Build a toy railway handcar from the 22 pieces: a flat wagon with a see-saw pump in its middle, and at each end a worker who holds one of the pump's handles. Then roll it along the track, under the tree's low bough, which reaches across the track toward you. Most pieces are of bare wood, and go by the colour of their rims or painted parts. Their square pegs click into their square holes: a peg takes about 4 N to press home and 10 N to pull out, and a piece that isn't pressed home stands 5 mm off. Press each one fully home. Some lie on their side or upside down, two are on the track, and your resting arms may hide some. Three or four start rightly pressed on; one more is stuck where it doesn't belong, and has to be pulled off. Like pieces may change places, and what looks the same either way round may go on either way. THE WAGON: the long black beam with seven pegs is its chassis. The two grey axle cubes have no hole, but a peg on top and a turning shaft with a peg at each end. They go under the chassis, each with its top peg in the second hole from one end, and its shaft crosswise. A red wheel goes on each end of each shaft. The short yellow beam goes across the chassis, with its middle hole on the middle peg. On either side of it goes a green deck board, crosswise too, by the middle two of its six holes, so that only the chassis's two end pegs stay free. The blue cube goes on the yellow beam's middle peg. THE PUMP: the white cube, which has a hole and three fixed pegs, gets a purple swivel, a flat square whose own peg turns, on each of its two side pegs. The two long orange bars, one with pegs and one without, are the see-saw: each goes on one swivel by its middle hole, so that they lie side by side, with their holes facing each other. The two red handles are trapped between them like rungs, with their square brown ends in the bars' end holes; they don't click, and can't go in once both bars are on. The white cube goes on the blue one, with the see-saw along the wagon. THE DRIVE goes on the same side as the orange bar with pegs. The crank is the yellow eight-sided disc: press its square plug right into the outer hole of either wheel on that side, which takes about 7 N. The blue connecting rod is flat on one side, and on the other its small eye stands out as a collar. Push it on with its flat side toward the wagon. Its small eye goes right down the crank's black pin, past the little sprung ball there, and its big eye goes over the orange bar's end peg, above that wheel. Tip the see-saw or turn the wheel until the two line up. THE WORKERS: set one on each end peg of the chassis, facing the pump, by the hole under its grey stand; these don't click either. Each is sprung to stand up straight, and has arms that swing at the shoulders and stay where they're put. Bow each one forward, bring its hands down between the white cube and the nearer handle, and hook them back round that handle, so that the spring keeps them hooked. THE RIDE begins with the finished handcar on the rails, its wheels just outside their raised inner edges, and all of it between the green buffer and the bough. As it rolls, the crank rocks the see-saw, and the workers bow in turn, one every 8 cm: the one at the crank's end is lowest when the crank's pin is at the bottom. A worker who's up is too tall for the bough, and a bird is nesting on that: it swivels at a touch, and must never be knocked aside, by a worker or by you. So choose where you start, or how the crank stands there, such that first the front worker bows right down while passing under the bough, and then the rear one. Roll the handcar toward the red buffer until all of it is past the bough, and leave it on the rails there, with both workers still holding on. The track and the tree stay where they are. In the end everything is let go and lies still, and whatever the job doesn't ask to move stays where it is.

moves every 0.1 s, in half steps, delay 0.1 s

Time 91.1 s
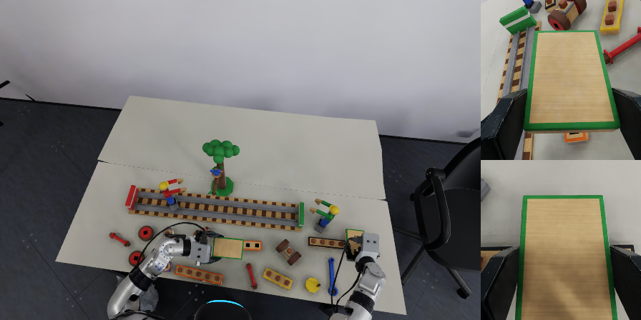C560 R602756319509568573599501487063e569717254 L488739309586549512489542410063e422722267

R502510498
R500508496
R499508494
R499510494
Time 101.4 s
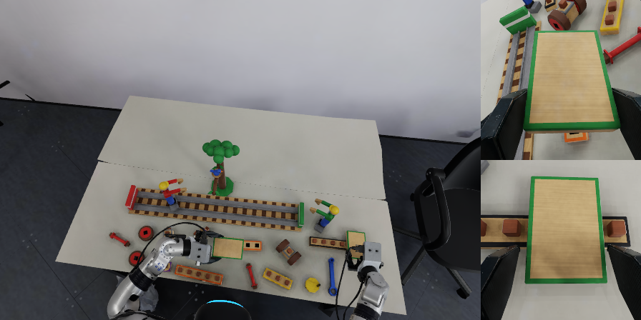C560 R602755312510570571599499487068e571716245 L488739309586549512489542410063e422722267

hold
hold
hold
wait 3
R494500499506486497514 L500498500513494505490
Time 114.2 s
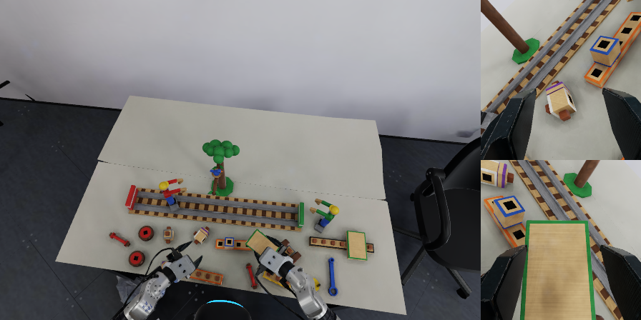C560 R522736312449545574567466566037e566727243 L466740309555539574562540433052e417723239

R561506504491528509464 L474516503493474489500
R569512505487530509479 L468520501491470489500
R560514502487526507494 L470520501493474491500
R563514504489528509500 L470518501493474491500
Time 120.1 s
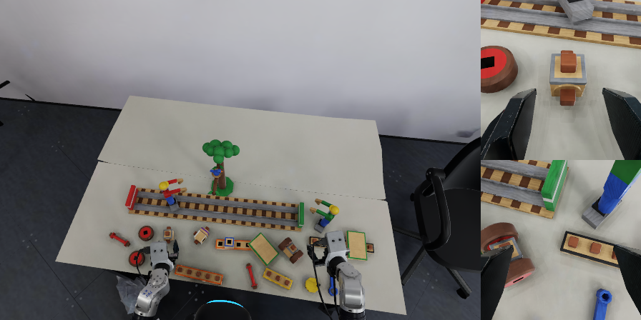C560 R563737314479570568597508521078e570718245 L440758320494549587600499508052e430739240

R423484495497470506500
R431488495496474504500e503482512
R429500495494472505500e503484512
R425508495497472506500
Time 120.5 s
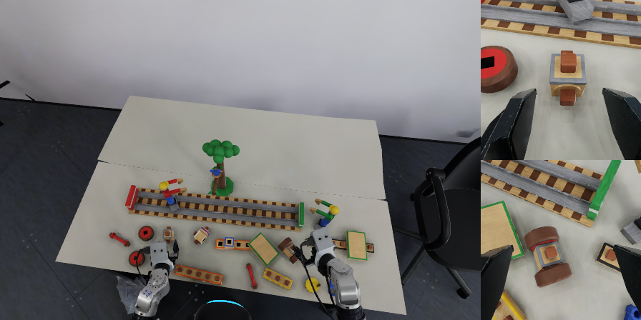C560 R552735314468571563593511535078e571716248 L440758320494549587600499508052e430739240

R430508501499474506500
R432520501497474506500
R432530501496474504500
R432536501496474504500
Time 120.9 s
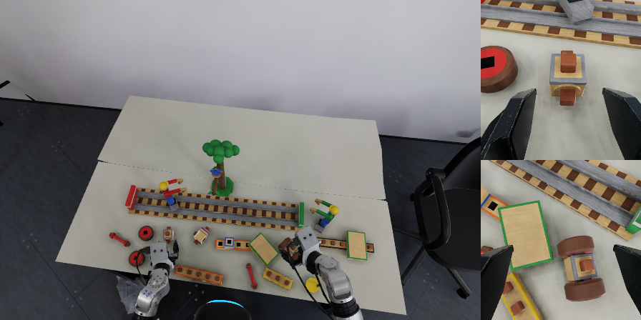C560 R538738313453570554584517552078e570717251 L440758320494549587600499508052e430739240

R440542504500478502500e490514519
R450542507500482502500
R459538508500484502500
R467530511500488500500
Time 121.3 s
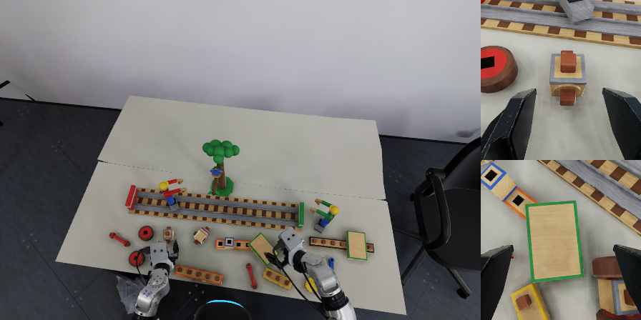C560 R528746313445570546577519561078e568719254 L440758320494549587600499508052e430739240

R481518508502492500500
R487516509
R489514511502496500500
R487514511
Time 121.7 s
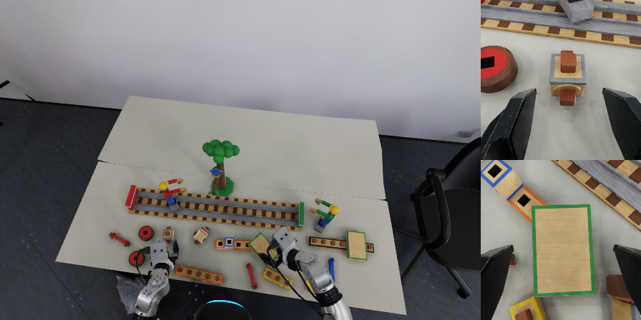C560 R525749314443570544574520564078e566721256 L440758320494549587600499508052e430739240

R491512511502496500500
R491510509
R491508511
R489508509502496500500
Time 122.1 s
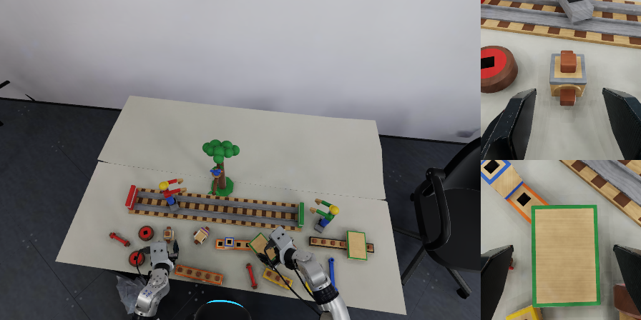C560 R522752315442570542572521566078e565723257 L440758320494549587600499508052e430739240

R493506511
R497502508
R499498506
R501494506
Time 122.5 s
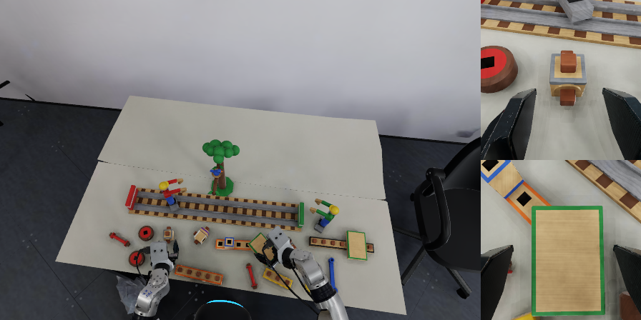C560 R522753315442570541572521567078e565723258 L440758320494549587600499508052e430739240

R501494506
R501494506
R501494506
R501494506
R501494506
R501494506
R501494506
R501494506
R500496504
R500498504
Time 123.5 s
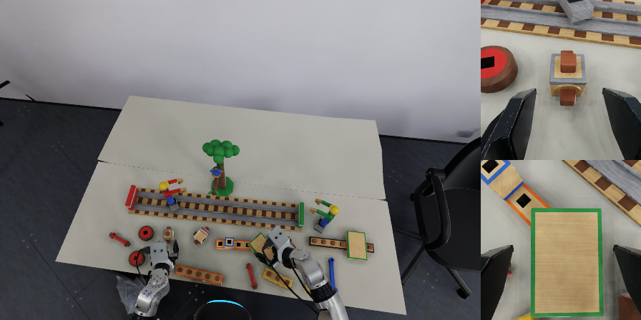C560 R522753316442570542572520567078e564723258 L440758320494549587600499508052e430739240

hold
hold
hold
hold
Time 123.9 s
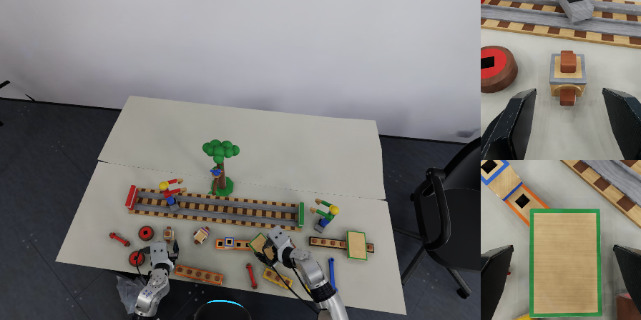C560 R522753316442570542572520567078e564723258 L440758320494549587600499508052e430739240

R491508509 L497506512500502500500
R485516515504500500500 L496512524500504500500
R483522516 L495516527
R489522513 L494516523
R491518511 L494514519
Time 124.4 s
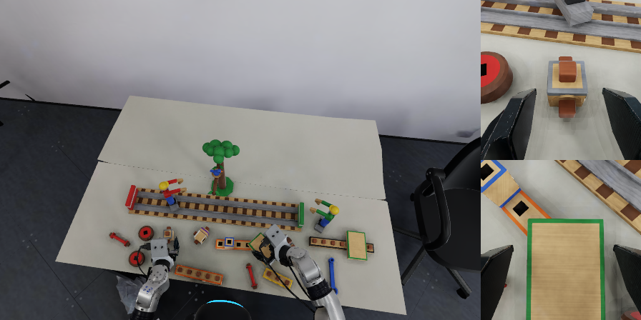C560 R519755318441569543571519567078e562725260 L440760324496549587600498506052e430739243

R491516509 L494512519
R491514507 L496512517
R491514507 L495510515
R493514507 L495510515
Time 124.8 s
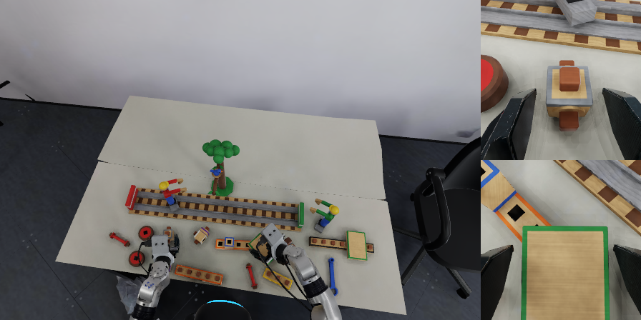C560 R517758320441569543571519567078e561726261 L439762326496549587600499506052e431740245

R494512505 L497506512
R496508502 L497504508
L498502504
hold
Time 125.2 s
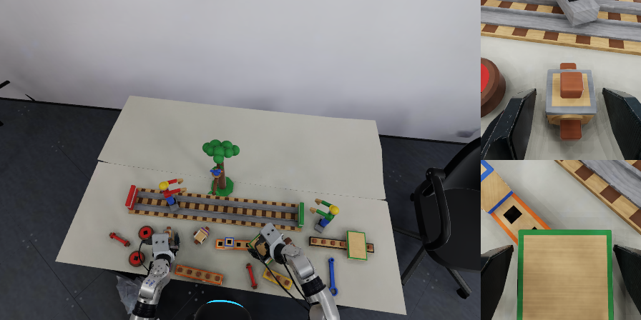C560 R516759320442569543572519567078e560727261 L439763328495550587600499506052e431740246

L498498502
L498498502
hold
hold
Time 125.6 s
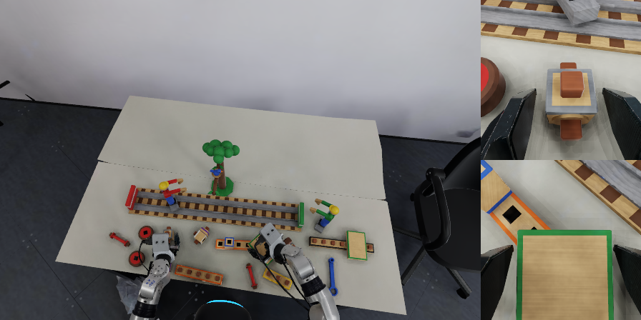C560 R516759320442569543572518567078e560727262 L439762328495549587600499506052e431740246

L498498502
L498498502
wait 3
R500498500500500500460 L498500502500502502460
R500498500500500500460 L498500500500502502460
R500500500500500500460 L498500500500500502461
R500500500500502500460 L500500500500500500470
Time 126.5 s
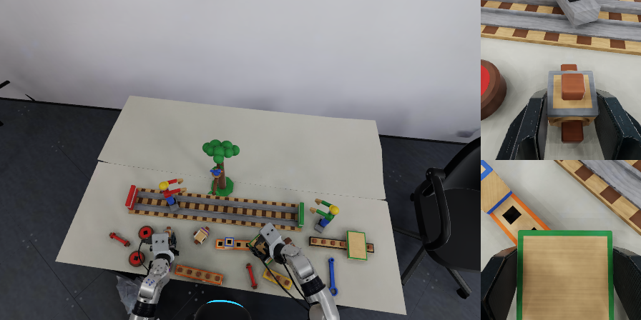C560 R516759320442569543572518567063e560727262 L439763328496549587600500505031e431740246

R500500500500502500460 L500500500500500500470
R500500500500500500460 L502500500500500500470
hold
hold
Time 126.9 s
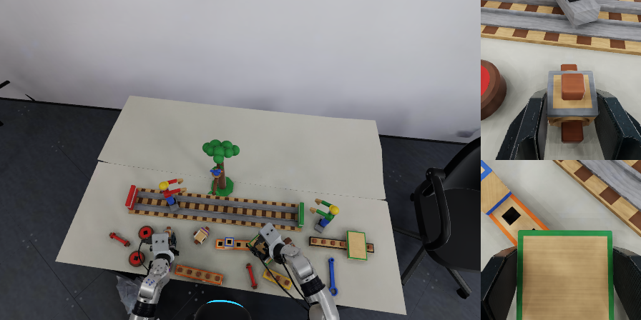C560 R516759321442569544572518567063e560727262 L439763328495549587600500505031e431740246

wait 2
R494492499500494496490
R488484499499488490490
R478486500500478482490
R472496497500472476490
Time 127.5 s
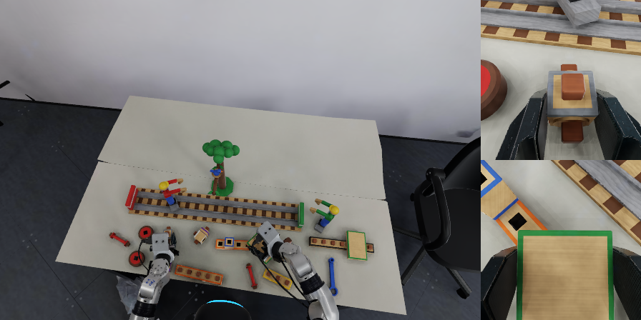C560 R514756321442571541568514572063e559725265 L439763328495550587600500506031e431740247

R470510497499468474490
R467518495499468474490
R470526497499468474490
R470528499499468474490
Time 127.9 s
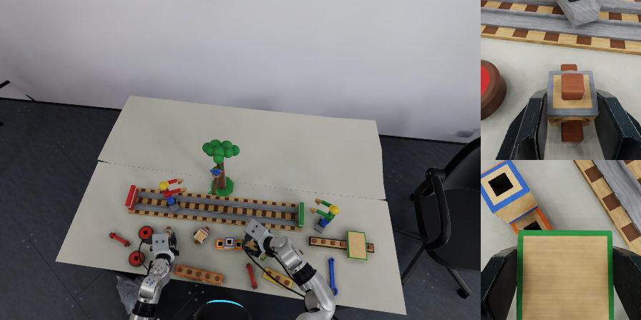C560 R508757321446578532555505583063e556721271 L439763328495549587600500505031e431740247

R484526500498480482490
R496524498499492490490
R502516500
R498510500
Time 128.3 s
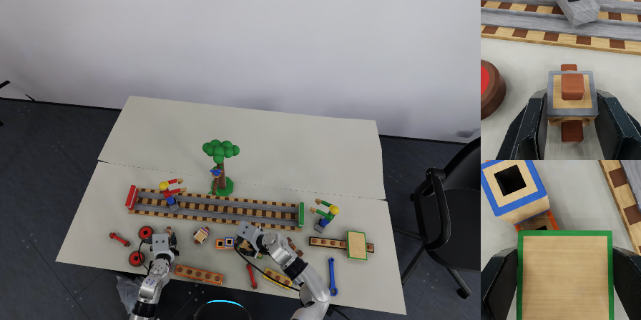C560 R505760321450583525546501589063e553720275 L439763328495549587600500505031e431740247

R500506502
R500506500
R502504500498500500520
R502504500498500500520
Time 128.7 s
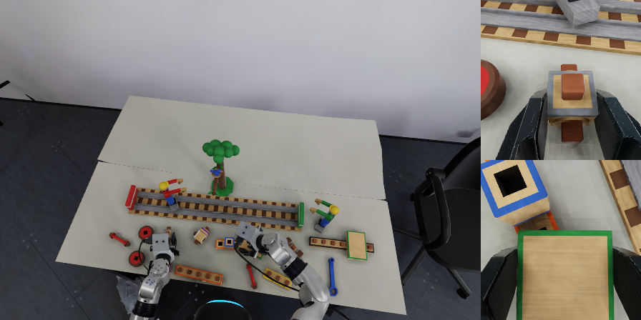C560 R505760321449582526545500589064e553720275 L439763328495549587600500505031e431740247

R502504500500500498517
hold
hold
hold
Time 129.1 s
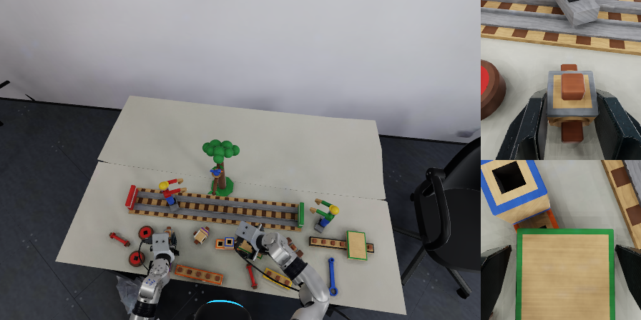C560 R505761321450583525545500589081e553720275 L439763328495549587600500505031e431740247

R510500495503502508500
R517498492508502515500
R521492492510500521500
R514484499512500519500
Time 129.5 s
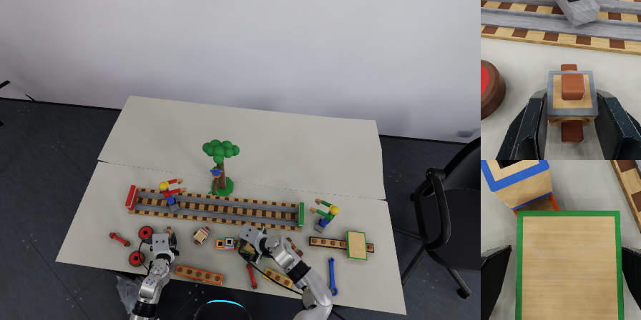C560 R508762320447581527546501589081e555721272 L439763328495549587600500505031e431740247

R510484499510500517500
R508486495508500517500
R512488495508500515500
R512488495508500515500
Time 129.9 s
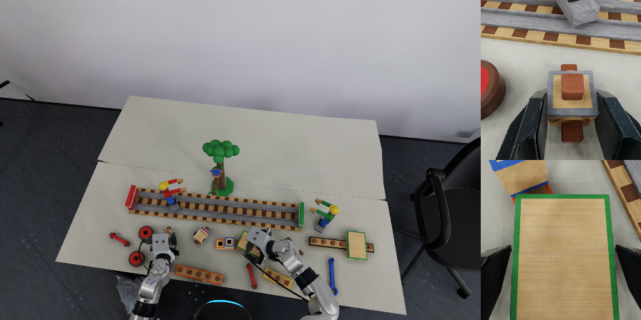C560 R511761319440574531546500589081e559723267 L439763328495549587600500505031e431740247

R510488497505500514500
R504490500503500510500
R500492500501500506500
R502496500
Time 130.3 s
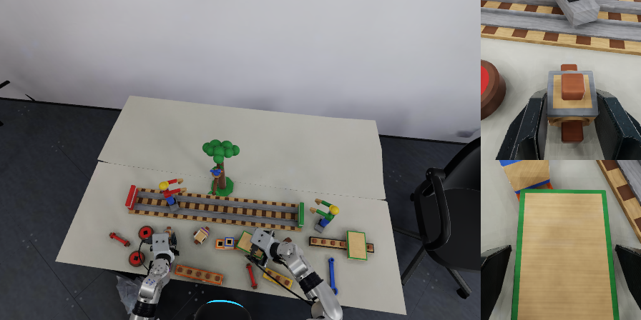C560 R512760318436570533546500589081e561723264 L439763328495549587600500505031e431740247

hold
hold
hold
hold
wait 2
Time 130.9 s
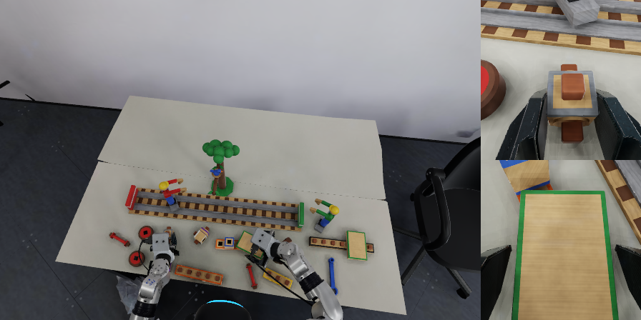C560 R512760318436569533546501589081e561723264 L439763328495549587600500505031e431740247

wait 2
R498498500502500500500
R496496500504498502500
R496496500
R498496502
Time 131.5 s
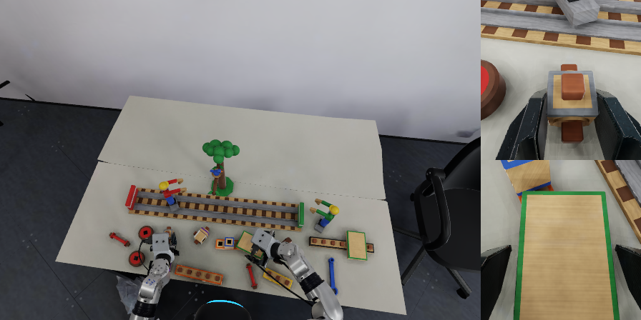C560 R511760318435568533546501589081e561723264 L439763328495549587600500505031e431740247

hold
hold
hold
R500500500500500498460
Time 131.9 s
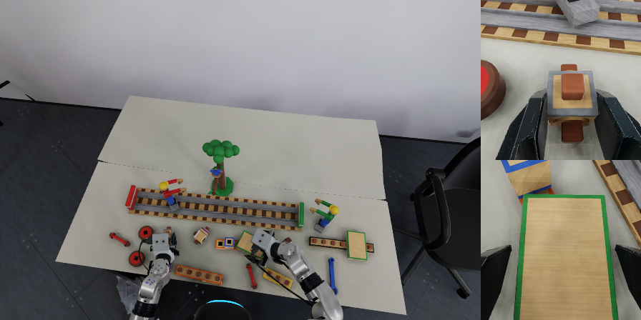C560 R511759318435568533545500589081e561723264 L439763328495549587600500505031e431740247

R500500500500500498460
R500500500500500498460
R500500500500500500460
R500500500500500500460
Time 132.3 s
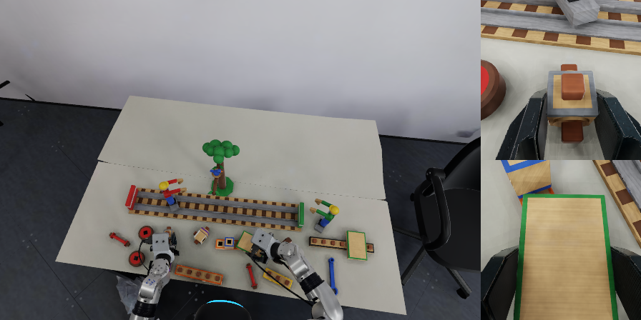C560 R511759318435568533546500589063e561723264 L439763328495549587600500505031e431740247

R500500500500500500460
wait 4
R500482500 L500482500
R500466500 L500466500
R506444501500506500490 L496446498500512500490
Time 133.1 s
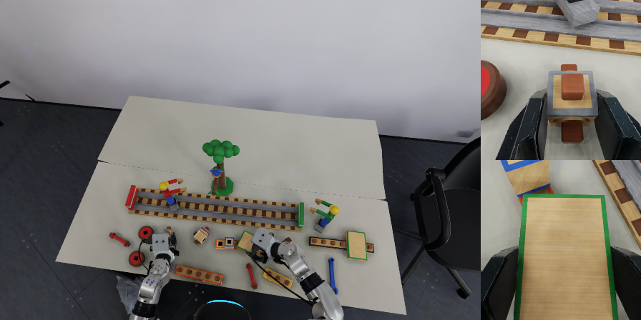C560 R512758318436569533546500589063e561722264 L439761328495550587600500505031e430739247

R510434499500510502490 L492436497500524500490
R534436499500524502490 L493448491500536500490
R550442499500534504490 L501466488500540498490
R564454498500540504490 L505480487502542498490
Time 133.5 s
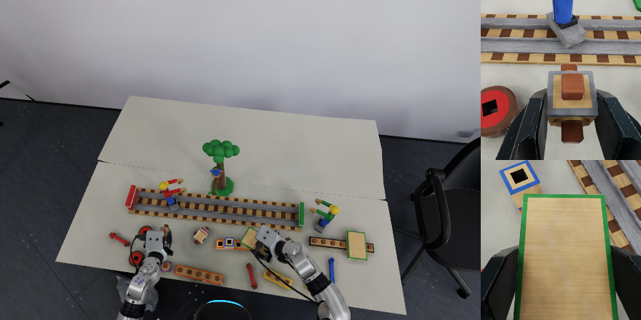C560 R518748318440569541556500583063e565718261 L439753326511551585599501487031e423733247

R568462499500542502490 L507482489502542498490
R572470501502542502490 L509486489502542500490
R574476501502542502490 L513486489502542500490
R578484500502544502490 L517490486504542500490
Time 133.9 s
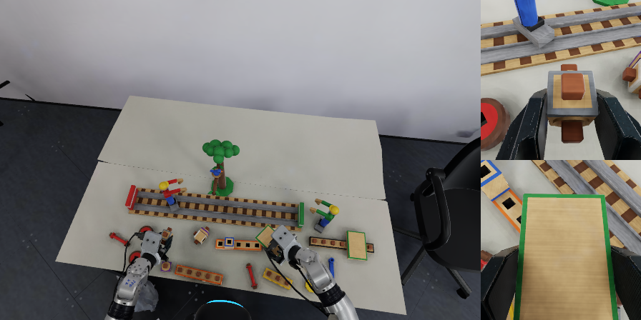C560 R531744317453570554575500566063e569715254 L442750323535550579592498460031e418727245

R581486502502544502490 L521494484502542500490
R585492502502544502490 L525498484502542502490
R587496504502542502490 L529498483500542502490
R561496504504530502490 L517500488500528502490
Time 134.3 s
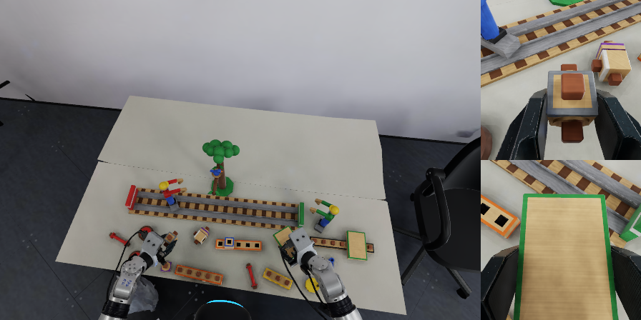C560 R545744316468570564590501544063e571715247 L447750319555549568578498438031e416723245

R561498504504528502490 L521500488500528502490
R569504503504532500490 L527500485500532502490
R559506502502528500490 L521500490502526502490
R560508502502530502490 L525502488500526502490
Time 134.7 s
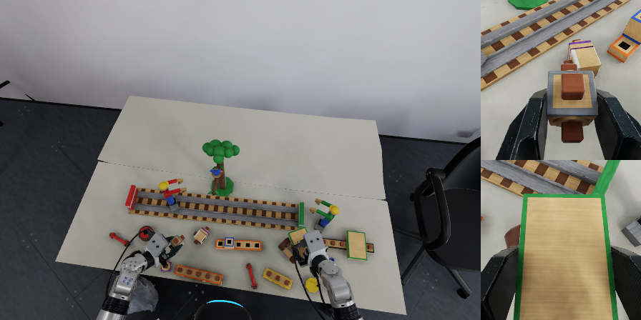C560 R554745316478570568595500531063e571715243 L452750317565549558567498426031e416722247

R568516499502532502490 L533502485500530502490
R562516498500528502490 L527500489500526502490
R564518502502530500490 L531504487500526502490
R572524501502534500490 L539506484500530502490
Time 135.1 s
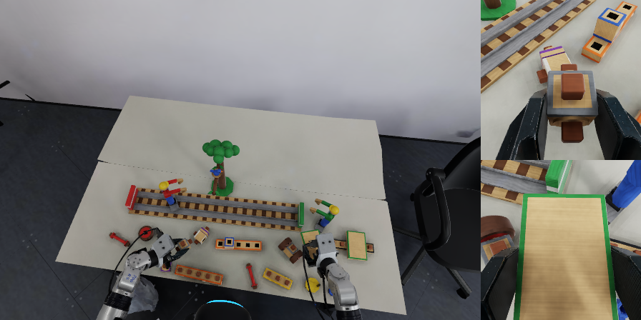C560 R563747316488569571599502515063e571717241 L458750314575549546553498415031e416722250

R564526498500530498490 L533504487500526502490
R566528498500532498490 L540508482500528502490
R568534497500538498490 L554508479498534500490
R552528497500530498490 L570510475500540500490
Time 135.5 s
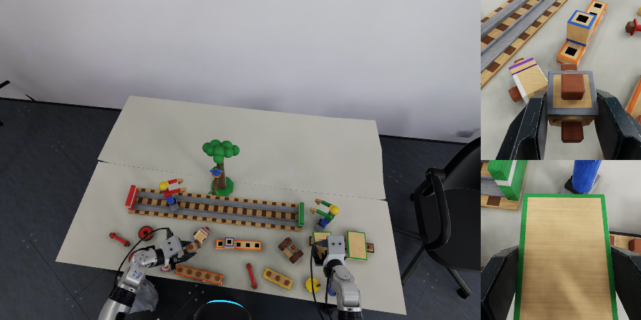C560 R574752316501569572600502497063e570719240 L466750311581549532537499407031e417723254

R530512497500516496490 L574514473498542502490
R512500499 L548516479498528502490
R508500499 L548516481498524502490
R506500499 L549518483498524502490
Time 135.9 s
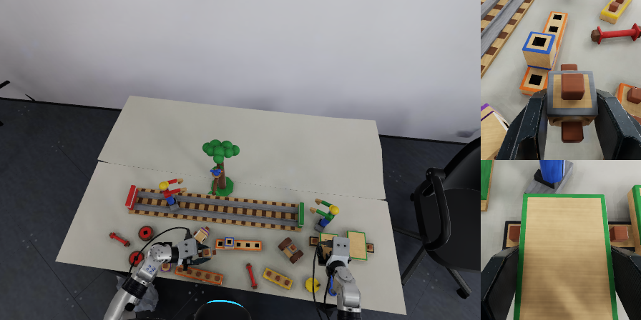C560 R578754315508570571599501488063e569721240 L478751307587548513515499401031e421726260

R506500499 L555514485498526502490
R504500500 L531514491498516502490
R504500500 L522518494498512502490
R504500500 L520520496498510502490
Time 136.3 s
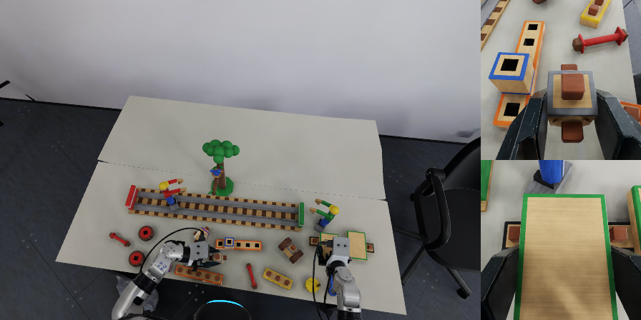C560 R578754315508570571599501488063e569721240 L486754303587549500501498400031e425728265

R504500500 L522518498500512500490
R504500500 L518516498500510500490
L514512501500508500490
L512510501500506502490
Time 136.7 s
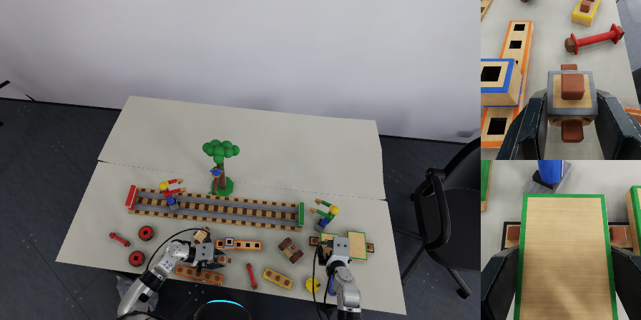C560 R578754315509570571599501487063e569721240 L490757302587549493494498400031e427730267

L510510501502506502490
L512508501502506500490
L512508503502506500490
L506504503
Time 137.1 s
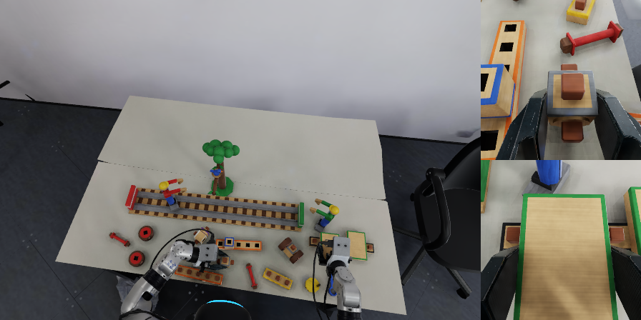C560 R578754315509569571599500487063e569721240 L492759301587549490490498401031e429731268

L503502506
L499498506
L499498506
L501496506
